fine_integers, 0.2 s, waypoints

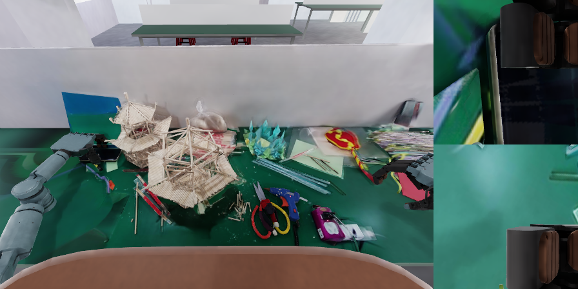R 327 -548 131, -14 0 -99, -99 -2 14, 77, tips -75 -63 116, -94 -151 119, -71 -165 115, -14 -81 61, 5 -92 53. L 591 520 19, -3 0 -100, 95 32 -3, 77, tips -68 65 112, -90 157 115, -65 166 113, -12 82 61, 8 91 52. Base. Camera 57 -2 600, 72 -1 -70, -1 -100 0
32703,-54822,13113,21686,-21318,-1545,7721,-7534,-6289,11571,-9362,-15132,11869,-7096,-16509,11543,-1409,-8138,6135,543,-9209,5314,59105,52001,1935,-18187,-25323,275,7684,-6837,6493,11197,-9040,15721,11505,-6542,16632,11285,-1210,8237,6086,837,9131,5232,0,0,0

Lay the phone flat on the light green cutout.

32704,-54824,13112,21704,-21328,-1527,7959,-7551,-6307,11565,-9350,-15109,11871,-7088,-16493,11545,-1410,-8152,6169,545,-9229,5368,59217,51984,1930,-18259,-25432,390,7214,-6837,6493,11197,-9056,15756,11501,-6555,16664,11282,-1211,8247,6109,837,9144,5270,0,0,3
